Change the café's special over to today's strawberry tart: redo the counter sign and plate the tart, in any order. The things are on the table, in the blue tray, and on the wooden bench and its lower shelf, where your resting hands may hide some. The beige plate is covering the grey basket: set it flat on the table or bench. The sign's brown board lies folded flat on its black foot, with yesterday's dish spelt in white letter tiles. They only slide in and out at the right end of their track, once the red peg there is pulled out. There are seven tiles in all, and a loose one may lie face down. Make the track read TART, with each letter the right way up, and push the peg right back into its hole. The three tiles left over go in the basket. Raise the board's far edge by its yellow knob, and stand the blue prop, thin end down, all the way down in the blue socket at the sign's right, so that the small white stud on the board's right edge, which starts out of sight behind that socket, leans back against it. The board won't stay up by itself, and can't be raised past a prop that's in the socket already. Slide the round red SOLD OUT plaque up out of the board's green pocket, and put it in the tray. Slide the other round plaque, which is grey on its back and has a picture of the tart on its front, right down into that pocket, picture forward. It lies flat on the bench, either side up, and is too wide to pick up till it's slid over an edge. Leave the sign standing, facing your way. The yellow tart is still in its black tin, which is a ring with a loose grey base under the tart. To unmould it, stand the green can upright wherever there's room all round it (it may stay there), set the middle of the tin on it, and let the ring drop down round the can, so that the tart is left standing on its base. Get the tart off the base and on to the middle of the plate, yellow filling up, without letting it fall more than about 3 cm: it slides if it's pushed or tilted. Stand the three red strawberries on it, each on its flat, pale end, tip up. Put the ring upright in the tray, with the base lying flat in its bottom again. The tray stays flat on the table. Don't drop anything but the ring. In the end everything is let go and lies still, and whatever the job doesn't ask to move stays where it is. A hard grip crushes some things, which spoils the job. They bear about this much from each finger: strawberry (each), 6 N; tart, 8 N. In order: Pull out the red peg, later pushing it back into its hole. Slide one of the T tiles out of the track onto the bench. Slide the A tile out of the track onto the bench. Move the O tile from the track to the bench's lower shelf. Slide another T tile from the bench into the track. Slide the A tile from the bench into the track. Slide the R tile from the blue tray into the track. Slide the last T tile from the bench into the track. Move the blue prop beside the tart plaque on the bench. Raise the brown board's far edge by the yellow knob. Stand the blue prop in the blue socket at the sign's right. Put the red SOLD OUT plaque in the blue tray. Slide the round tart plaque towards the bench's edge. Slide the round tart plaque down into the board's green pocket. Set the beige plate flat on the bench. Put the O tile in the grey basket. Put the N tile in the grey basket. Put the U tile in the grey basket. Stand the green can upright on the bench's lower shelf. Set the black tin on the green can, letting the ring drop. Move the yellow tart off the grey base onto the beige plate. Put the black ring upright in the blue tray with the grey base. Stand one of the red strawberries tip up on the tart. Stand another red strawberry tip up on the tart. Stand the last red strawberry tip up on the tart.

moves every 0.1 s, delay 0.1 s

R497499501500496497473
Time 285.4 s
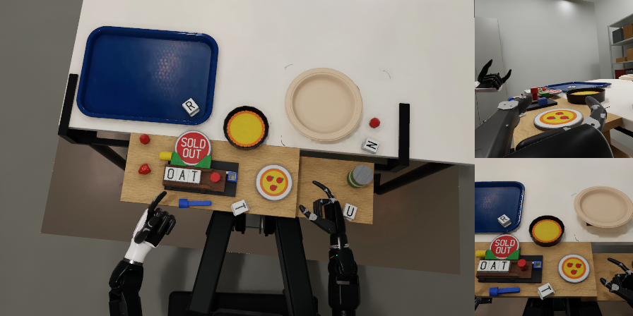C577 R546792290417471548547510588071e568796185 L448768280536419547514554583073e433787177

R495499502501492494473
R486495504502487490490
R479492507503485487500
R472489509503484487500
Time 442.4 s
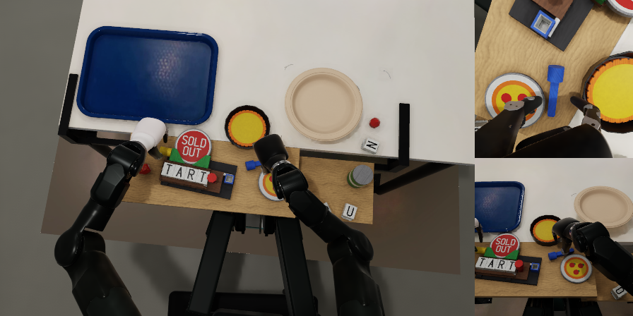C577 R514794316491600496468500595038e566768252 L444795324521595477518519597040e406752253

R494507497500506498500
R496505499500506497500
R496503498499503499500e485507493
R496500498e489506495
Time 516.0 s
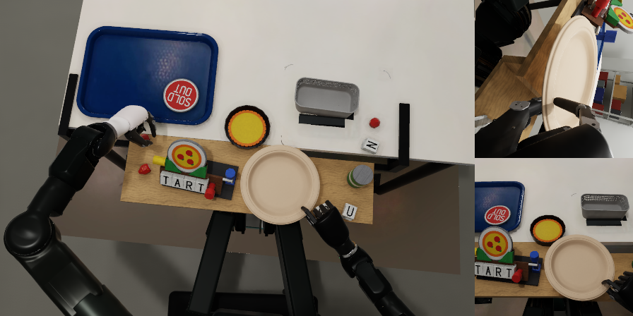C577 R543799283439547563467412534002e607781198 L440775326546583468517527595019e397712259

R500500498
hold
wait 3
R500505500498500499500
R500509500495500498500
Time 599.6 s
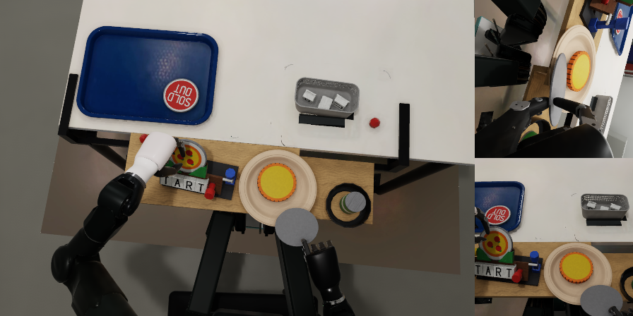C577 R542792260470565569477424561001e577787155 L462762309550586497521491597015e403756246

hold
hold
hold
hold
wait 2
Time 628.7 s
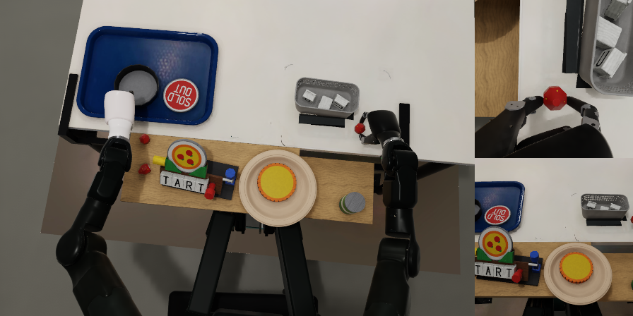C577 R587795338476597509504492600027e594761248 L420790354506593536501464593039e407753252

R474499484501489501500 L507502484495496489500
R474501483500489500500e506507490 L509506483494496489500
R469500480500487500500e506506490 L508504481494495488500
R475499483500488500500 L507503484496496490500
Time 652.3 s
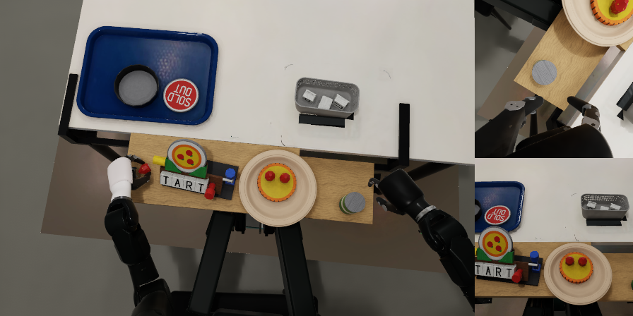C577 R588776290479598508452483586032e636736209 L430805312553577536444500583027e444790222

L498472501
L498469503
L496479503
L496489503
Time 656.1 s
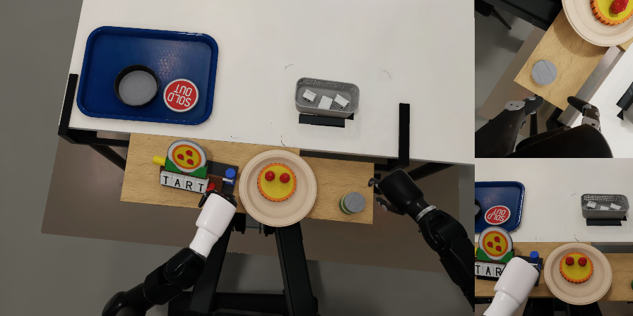C577 R588776290479598508452483586032e636736209 L489782286506584553568458560027e425787215

L536502500508515513500
L535503502508514513500
L536504502508515513500e506487540
L537504502508515512500e506483544
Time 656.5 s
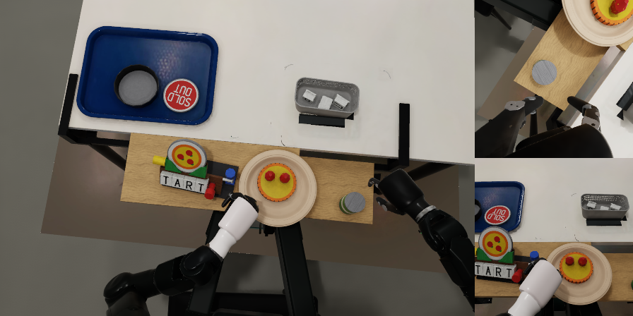C577 R588776290479598508452483586032e636736209 L501784286501580560584467542027e426783227

L535504506508516513500
L532506507508515513500
L532507508508515513500
L530509509508514513500e512475542
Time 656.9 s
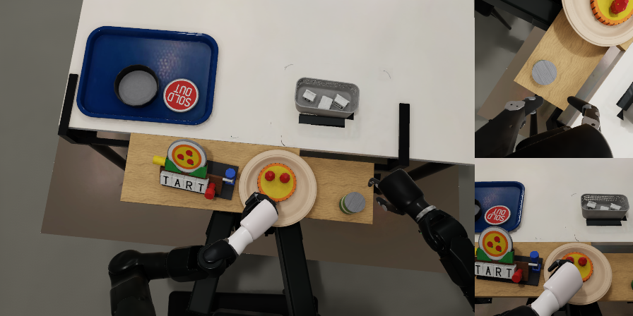C577 R588776290479598508452483586032e636736209 L513787288500574567595479522027e429778241

L521504506505509508500e507475537
L516502509505508507500
L513505511505508507500
L512509509504508507500e506479524
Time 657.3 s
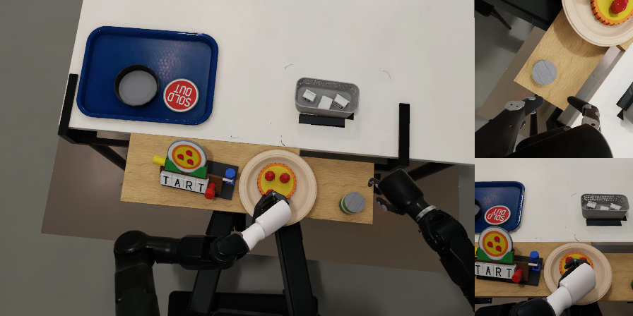C577 R588776290479598508452483586032e636736209 L521790291501569572599489509027e433771253

L511506507504507506500e506478525
L507502505503505504500
L505502505502503503500
L504505504501503503500e503484515
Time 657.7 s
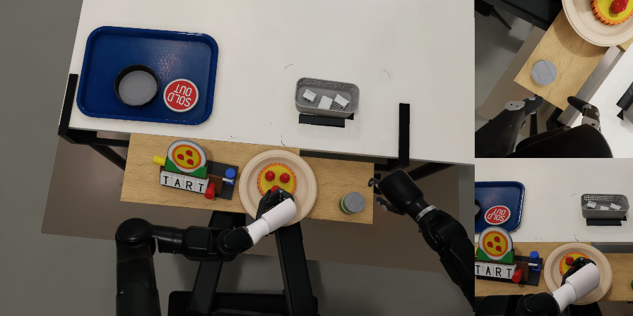C577 R588776290479598508452483586032e636736209 L524792294502566575600496501027e435765260

L504506504501503503500e504482517
L504503506502504503500
L503504507502503503500
L502505504501503503500
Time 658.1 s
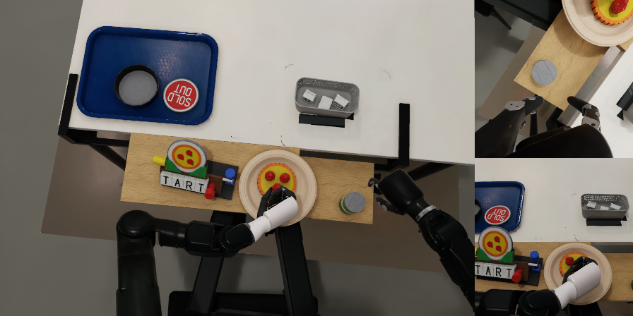C577 R588776290479598508452483586032e636736209 L525794296502565576600499498027e436760264

L502504501e503491507
L502502499e502493506
hold
hold
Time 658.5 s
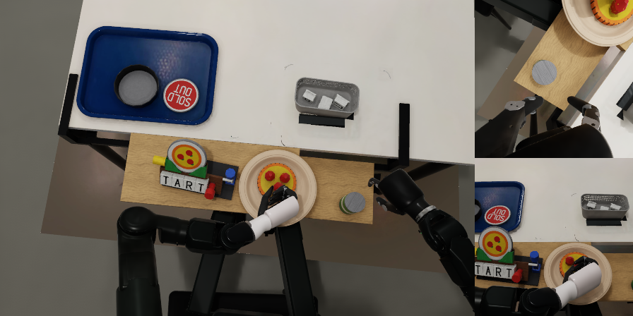C577 R588776290479598508452483586032e636736209 L526794296503564577600500496027e437758266

L500502499
L500502499
hold
hold
hold
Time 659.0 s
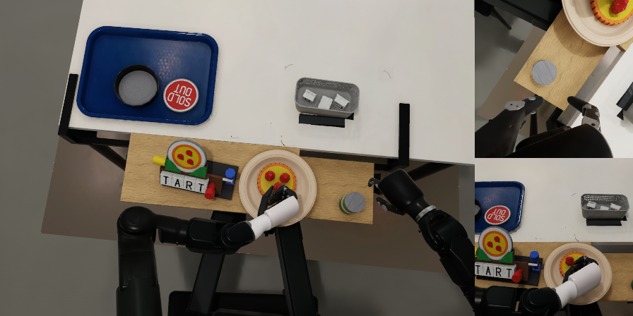C577 R588776290479598508452483586032e636736209 L526795296503564577600501496027e437758266

hold
L500505500
L500509500
L500509499
L500508498
L501508498
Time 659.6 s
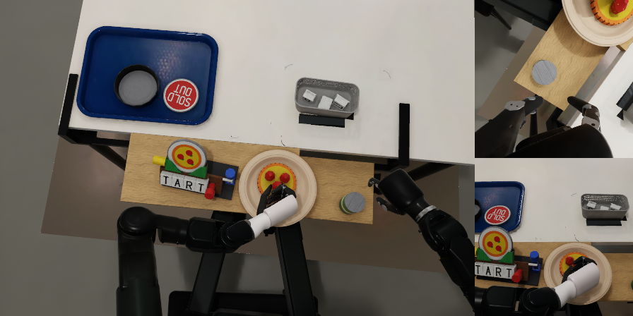C577 R588776290479598508452483586032e636736209 L525797297502564577600502496027e437758265

L501509498
L501508498
L502508497
L502505497
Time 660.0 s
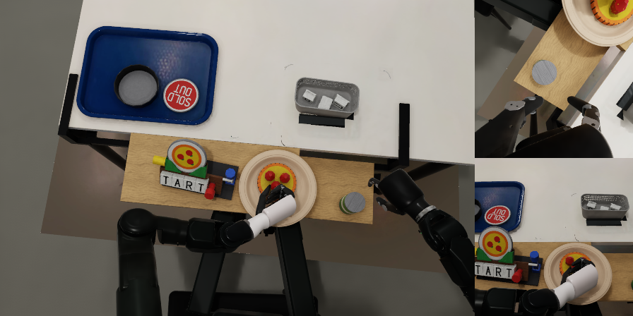C577 R588776290479598508452483586032e636736209 L525800298501564577600502496027e437759265

L502503497
L502501497500500499510
L502500498500500499510
L502500498500500499505e502498502
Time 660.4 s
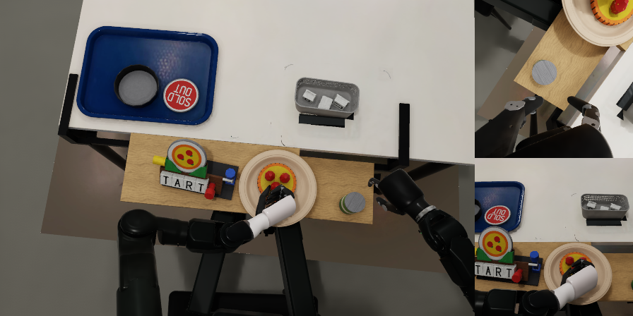C577 R588776290479598508452483586032e636736209 L525801298501564577600502497029e437760264

L502500498e502498502
L502501498
L501499500
hold
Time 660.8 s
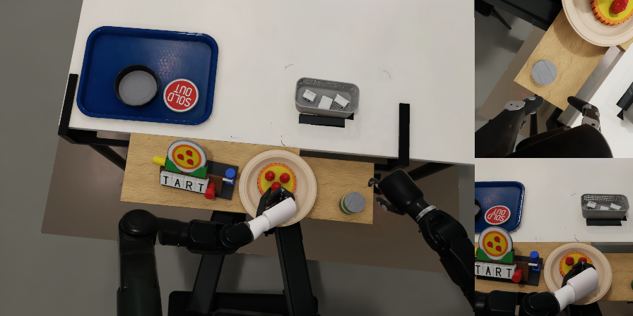C577 R588776290479598508452483586032e636736209 L525802296503564576600501496029e437760264

hold
hold
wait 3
L497493494
L494486489
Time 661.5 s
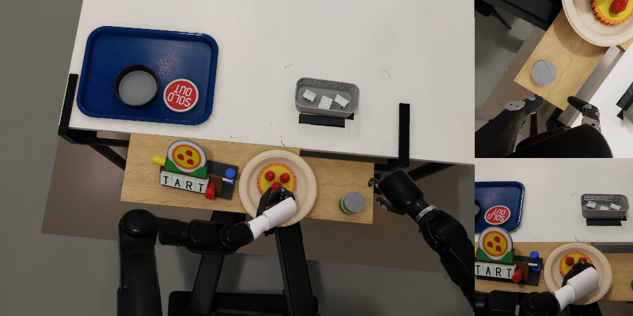C577 R588776290479598508452483586032e636736209 L525801296502564577600501496029e437760264

L494476483499499499500
L491471482498498499500
L484469481496495495500
L476470482494491492500
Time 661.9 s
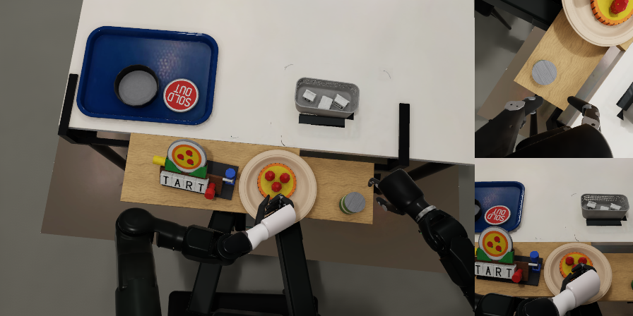C577 R588776290479598508452483586032e636736209 L523792289502566575600498499029e435758265

L470478485492490492500e478497494
L473485486492492492500e478499492
L477489491495493495500
L480493492495494496500
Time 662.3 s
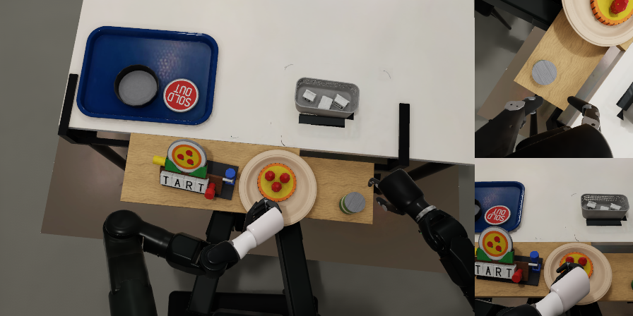C577 R588776290479598508452483586032e636736209 L514783284500572569599489511030e429757263

L484494493495495496500
L485495496496495496500
L488496496497496497500
L490498496497497498500
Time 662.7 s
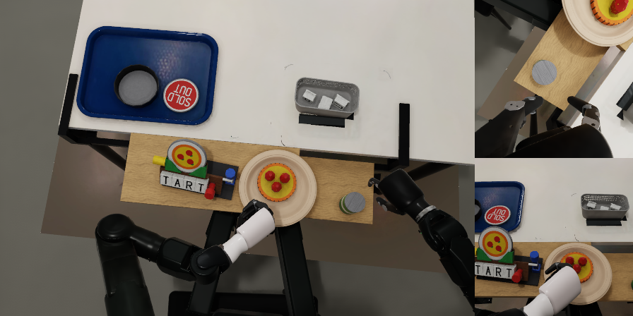C577 R588776290479598508452483586032e636736209 L508780282500576565597485518030e425758261

L491498497497497498500e492507490
L491498498497496497500e492508489
L491499497497496497500
L491500497497496497500
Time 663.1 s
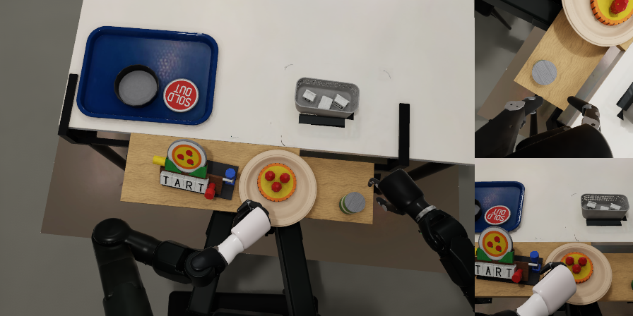C577 R588776290479598508452483586032e636736209 L505779281500578563596482523030e422760258

L494500498498497498500
L496501499
hold
hold
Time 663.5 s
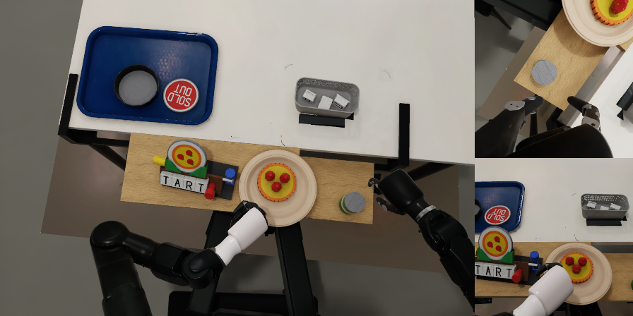C577 R588776290479598508452483586033e636736209 L504779280500579561595480526030e421761257

hold
hold
hold
hold
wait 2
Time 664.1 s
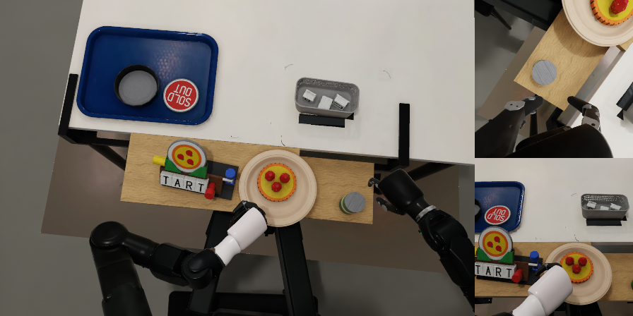C577 R588776290479598508452483586033e636736209 L503779280500579561595480526030e421761257

hold
hold
hold
hold
